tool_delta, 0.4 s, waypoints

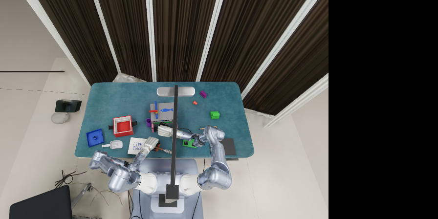R -8 1251 537, -6 83 56, -100 -1 -9, 41, tips -23 94 112, -39 128 134, -34 78 77, -48 82 64, -65 81 58. L -47 1322 384, 46 87 -18, 37 -1 93, 12, tips -6 103 109, 12 111 143, 13 81 72, 32 79 72, 49 80 66. Camera 1347, 0 88 48, 100 0 0

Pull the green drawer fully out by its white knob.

R500500531501498500499t500500500i500500500 L529485426480510494488t500500501
